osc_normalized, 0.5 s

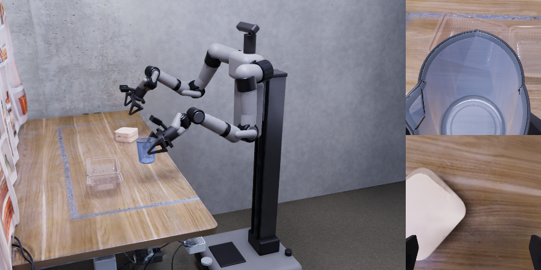R 581 -286 151, 56 -19 -81, 8 -96 28, 89. L 606 279 139, 88 7 -47, 7 -100 -1, 61. Base. Camera 940 1877 791, -32 -88 -34, -94 34 0

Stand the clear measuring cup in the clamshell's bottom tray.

[0.000, 0.000, 0.000, 0.000, 0.000, 0.000, -0.98, 0.000, 0.000, 0.000, 0.000, 0.000, 0.000, -0.28, 0.152, 0.000, 0.000]
